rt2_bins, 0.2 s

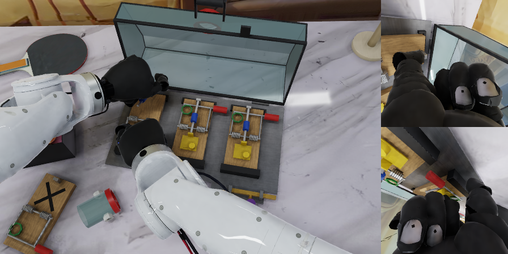R 465 128 36, 15 13 -98, -98 -8 -16, 46, tips -65 -103 192, -53 -161 205, -50 -116 104, -25 -109 113, -14 -107 107. L 606 130 70, 43 -13 -89, 54 -76 37, 43, tips -28 110 212, -14 156 214, -23 116 122, -2 109 119, 11 106 111. Camera 158 -5 698, 47 4 -88, 2 -100 -4

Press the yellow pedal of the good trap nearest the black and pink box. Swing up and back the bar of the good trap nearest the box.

0 128 128 128 128 128 128 122 128 128 128 128 128 128 128 128 128 128 128 128 128 128 128 121 129 129 128 128 128 140 128 128 128 128 128 128 128 128 128 128 128 128 128 128 128
